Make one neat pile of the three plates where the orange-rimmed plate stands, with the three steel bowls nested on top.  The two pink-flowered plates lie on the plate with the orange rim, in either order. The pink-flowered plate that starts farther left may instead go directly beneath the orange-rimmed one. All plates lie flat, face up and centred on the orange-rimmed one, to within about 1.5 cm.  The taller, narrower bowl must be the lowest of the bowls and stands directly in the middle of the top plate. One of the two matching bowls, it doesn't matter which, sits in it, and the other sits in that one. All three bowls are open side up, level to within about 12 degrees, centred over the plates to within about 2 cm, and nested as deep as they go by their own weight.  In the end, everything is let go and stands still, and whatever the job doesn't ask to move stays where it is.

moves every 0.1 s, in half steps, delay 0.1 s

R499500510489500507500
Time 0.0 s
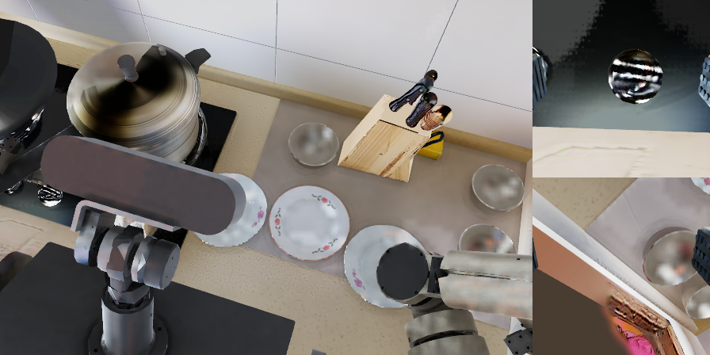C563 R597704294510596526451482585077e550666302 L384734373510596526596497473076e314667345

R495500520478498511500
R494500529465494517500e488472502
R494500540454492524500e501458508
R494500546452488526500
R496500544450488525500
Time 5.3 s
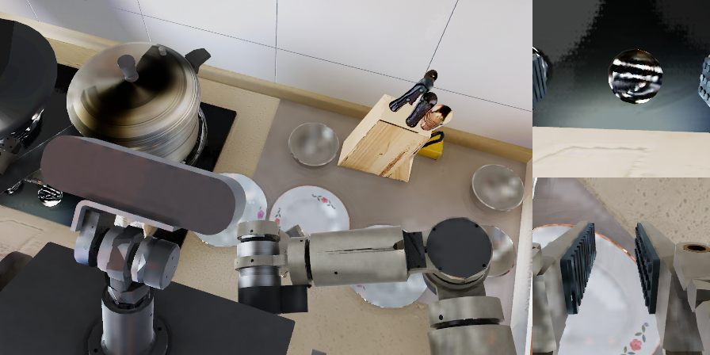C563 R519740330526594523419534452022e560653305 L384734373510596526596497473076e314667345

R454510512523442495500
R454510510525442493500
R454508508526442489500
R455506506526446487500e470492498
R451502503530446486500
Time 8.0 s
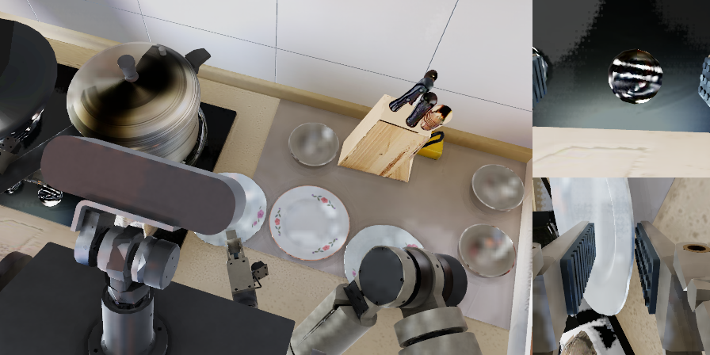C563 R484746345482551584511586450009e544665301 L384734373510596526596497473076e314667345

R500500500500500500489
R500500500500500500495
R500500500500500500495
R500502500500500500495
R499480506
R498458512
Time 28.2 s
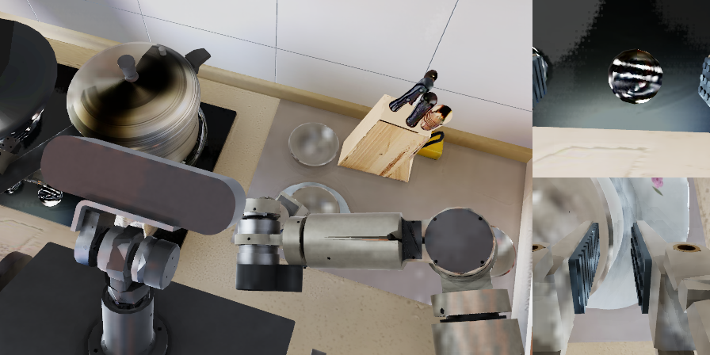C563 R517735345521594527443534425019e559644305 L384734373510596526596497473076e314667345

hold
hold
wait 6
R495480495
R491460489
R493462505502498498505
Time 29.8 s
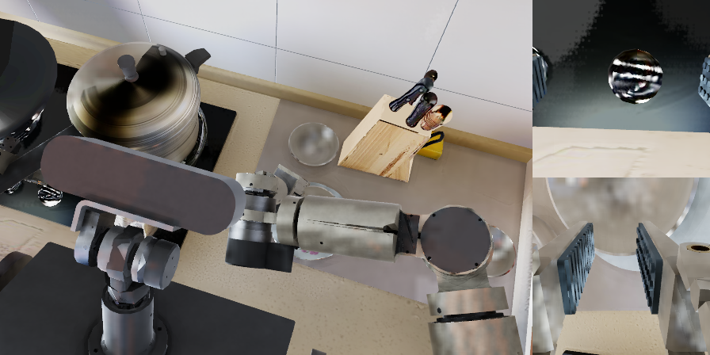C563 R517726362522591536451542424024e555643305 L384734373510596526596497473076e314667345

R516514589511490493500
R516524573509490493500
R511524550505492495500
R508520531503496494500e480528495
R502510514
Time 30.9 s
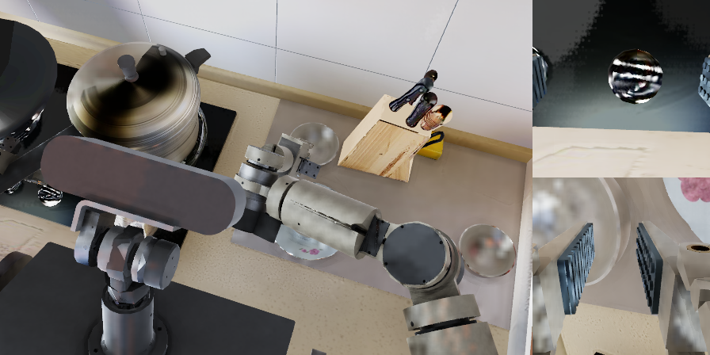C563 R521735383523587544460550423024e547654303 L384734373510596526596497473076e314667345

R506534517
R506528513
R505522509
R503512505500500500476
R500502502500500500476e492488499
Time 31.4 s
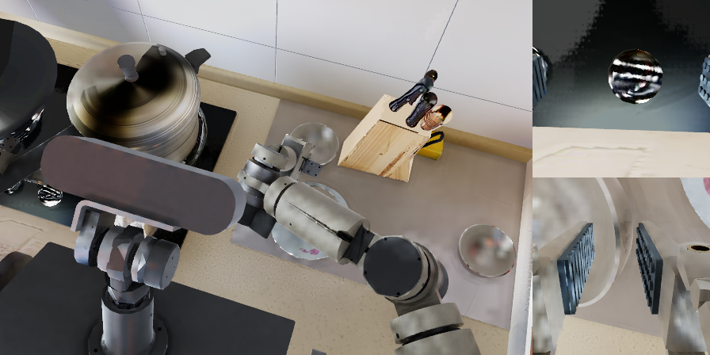C563 R522741385523587544460550423009e544658302 L384734373510596526596497473076e314667345

R500500500500500500487e492486501
R502498502
hold
hold
hold
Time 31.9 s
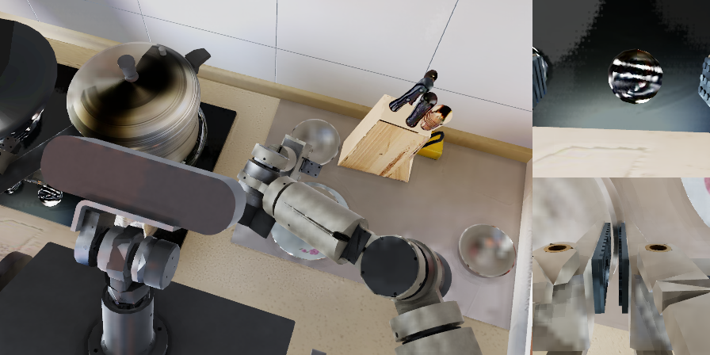C563 R522741385523587544460550423005e544656302 L384734373510596526596497473076e314667345

hold
R500478498
R501456496500502502496
R498444471497506506496
R495440447495510507496
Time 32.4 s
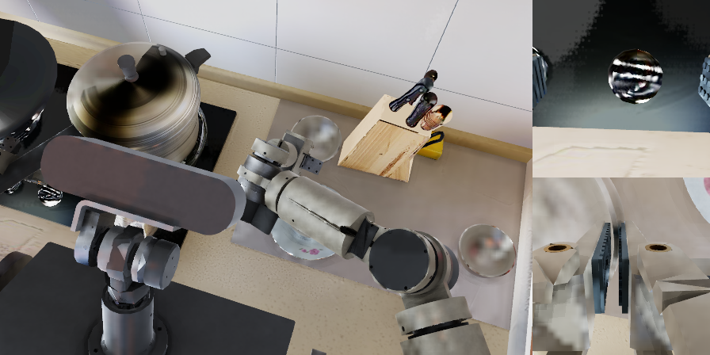C563 R522733382522588543457548423005e546650303 L384734373510596526596497473076e314667345

R491434434495516505496
R485430421495520503496
R482444411494522503496
R481460404491524505496
R482484413491524505496
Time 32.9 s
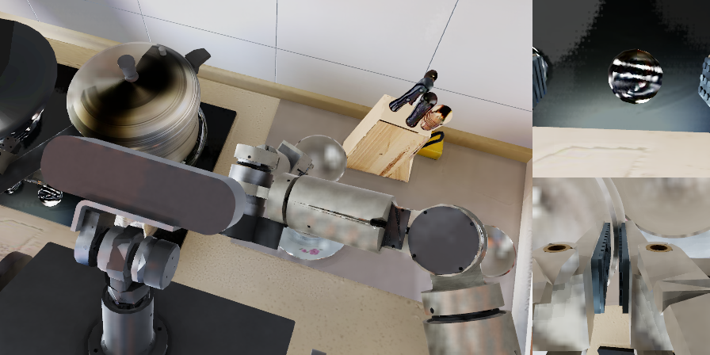C563 R518718357526592531439540432005e552636304 L384734373510596526596497473076e314667345

R484504425493520505496
R489510446493514505496
R493510467495510503496
R496506483498506502496
R499502496e502512502
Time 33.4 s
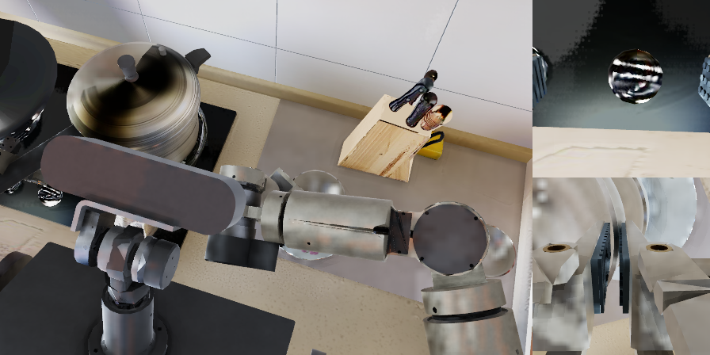C563 R515719346526593524431536437005e552634303 L384734373510596526596497473076e314667345

Re502512502
hold
hold
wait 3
R500520500
R498540500
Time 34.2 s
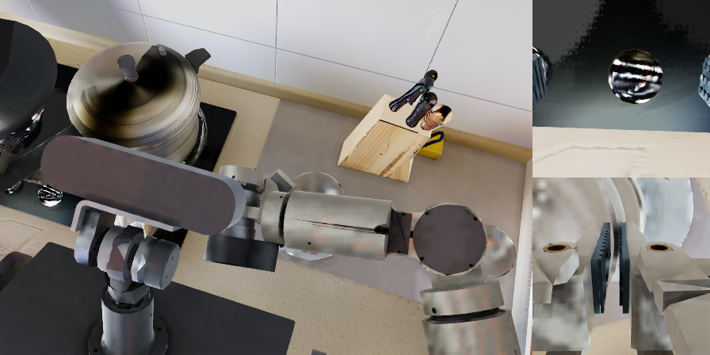C563 R515722346526593524431535437005e552637304 L384734373510596526596497473076e314667345

R498544500
R500542500498498498496
R500532500
R500520500
R500510500500500500515
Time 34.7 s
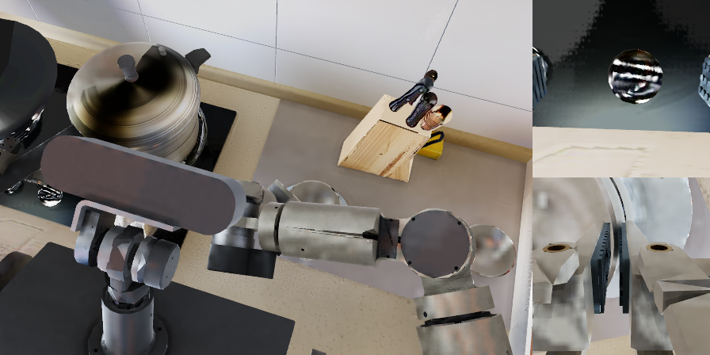C563 R515730346527593524432536436005e551642304 L384734373510596526596497473076e314667345

R500504500500500500515
R500502500500500500512e504512501
Re506512501
hold
hold
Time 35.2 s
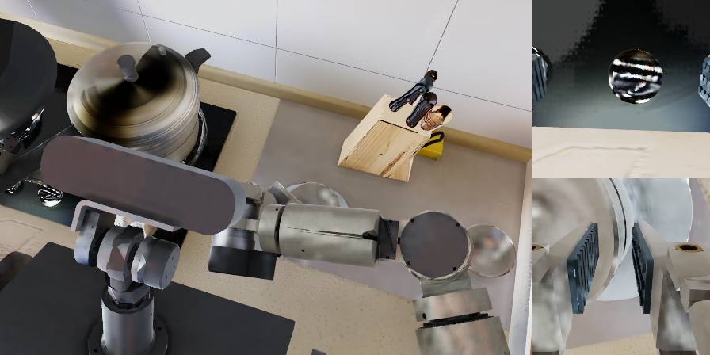C563 R515731346527593524431536437019e551643304 L384734373510596526596497473076e314667345

hold
hold
R495478493
R489458488
R515462492500510502506
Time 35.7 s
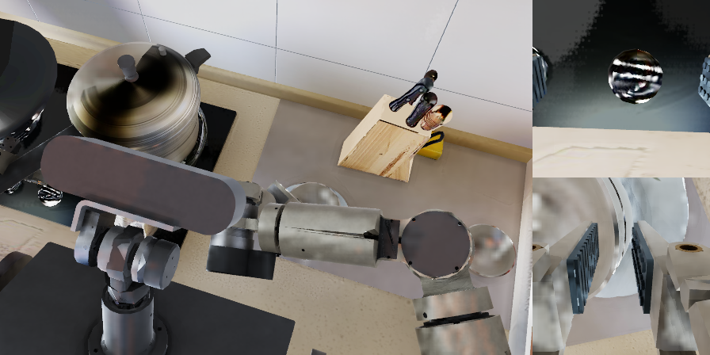C563 R515726345527594523430535437019e554641304 L384734373510596526596497473076e314667345

R543472496498520502506
R575484498498530500500
R601492498496540499500
R611502497496542497500
R613508498498542498500
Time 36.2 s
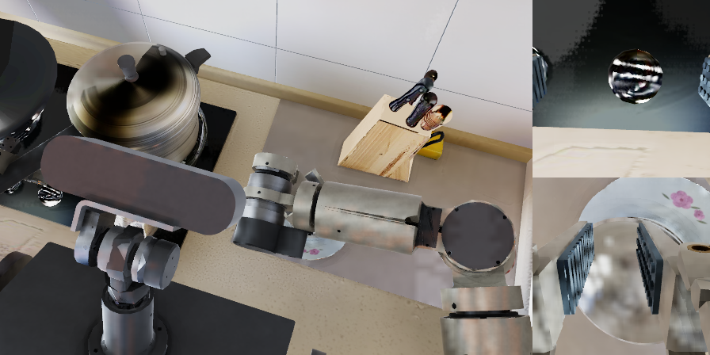C563 R539723344533594511414535463024e566639305 L384734373510596526596497473076e314667345

R614512496499542496500
R612516495499544494500
R612518493501542494500e563526495
R612520491501542494500e564526491
R611522489503542492500
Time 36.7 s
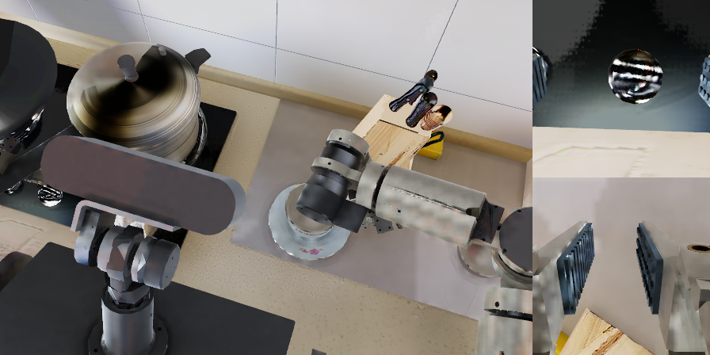C563 R569727342540592496408540500024e583643303 L384734373510596526596497473076e314667345

R610518491503540490500
R596516491503534492500
R584516492503530494500
R560512492503522494500
R539506495503514496500
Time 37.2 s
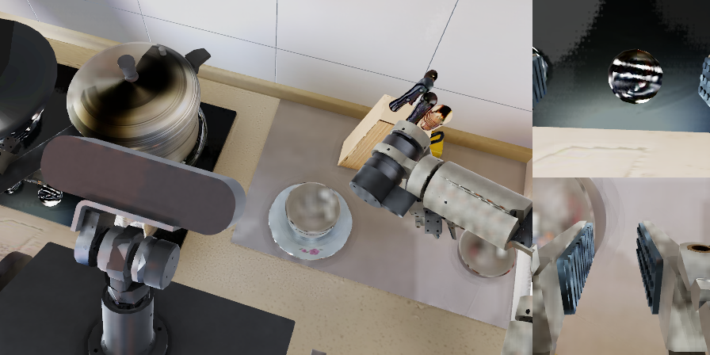C563 R590731341543589488414545525024e592646301 L384734373510596526596497473076e314667345

R520504499500508498500
R506502499
hold
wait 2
R508514499497498492500
R516528498494498483500
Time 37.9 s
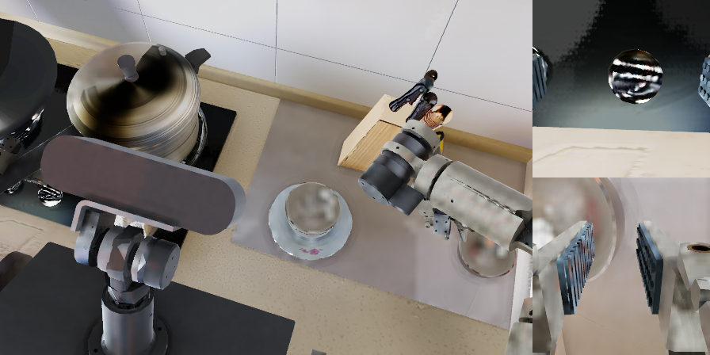C563 R593733340546588486416548527024e592648301 L384734373510596526596497473076e314667345

R519532497494500485500
R519532495495500489500
R515526494497498494500
R513520496
R508510499500500500476
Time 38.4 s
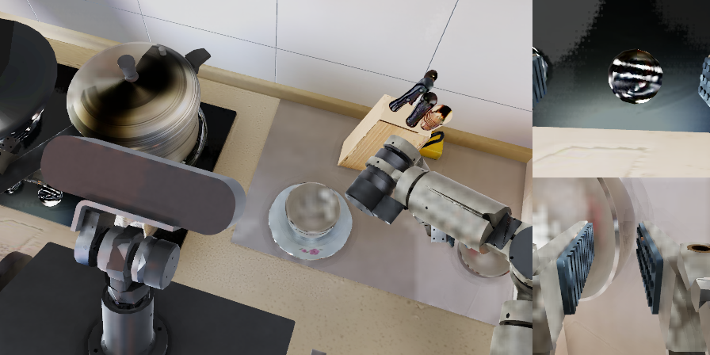C563 R598740339553583483421556525019e587652303 L384734373510596526596497473076e314667345

R502502498500500500476e498486502
R500500500500500500486e496486501
hold
hold
hold
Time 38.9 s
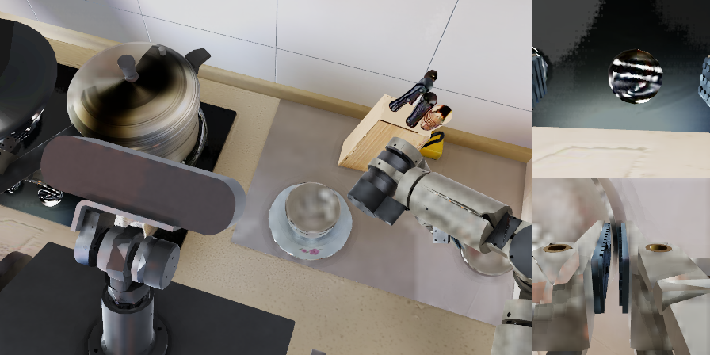C563 R598740339553583483421556525005e587651303 L384734373510596526596497473076e314667345

hold
hold
R498478500
R494458501500498502496
R459458506499486506496
R428460510497474508496
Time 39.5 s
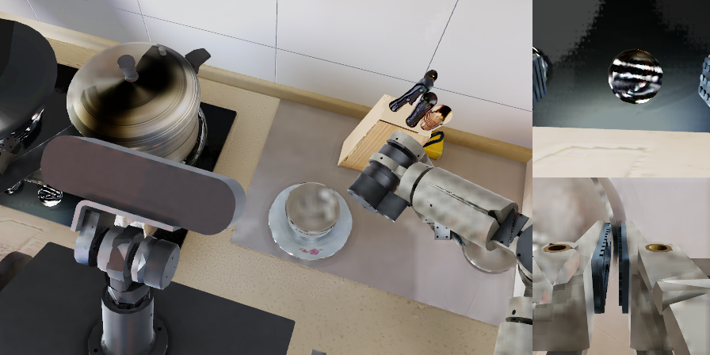C563 R594734340552584485419554520005e586647303 L384734373510596526596497473076e314667345

R407462513495468509496
R395464516496464512496
R391464513498460512496
R391464511497460510496
R391462511499462508496
